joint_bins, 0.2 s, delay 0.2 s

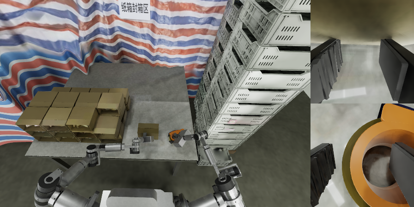R joints 125 -71 -92 -78 52 78 -31, 488 -218 57, 32 45 -83, 82 -57 0, 57. L joints 26 97 -22 -64 -31 66 -93, 488 -6 46, 45 -24 -86, -1 -96 27, 40. Camera -76 -65 1245, 62 1 -78, 3 -100 1

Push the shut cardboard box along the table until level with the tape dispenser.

128 127 127 132 128 125 126 204 128 128 128 128 128 128 128 139
